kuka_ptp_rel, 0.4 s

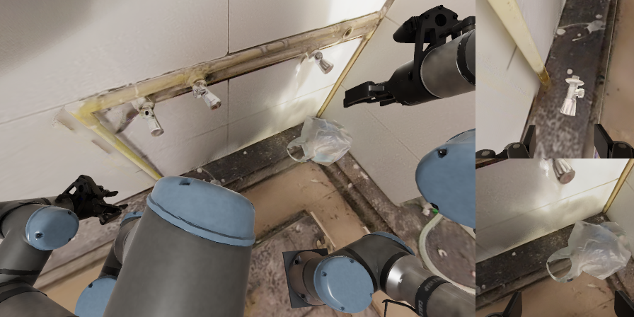R joints -72 -54 -112 -77 82 15, 377 -337 580, 48 0 -88, 0 -100 0, 88. L joints -14 -60 -151 -75 64 131, 281 364 238, 36 -34 -87, -77 -63 -7, 59. Camera 73 -1 912, 46 -7 -89, -8 -100 4

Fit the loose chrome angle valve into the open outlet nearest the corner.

L: PTP_REL {A1 -5.17, A2 -23.02, A3 -2.91, A4 25.35, A5 0.04, A6 2.85}
L: GRIP(58.7)
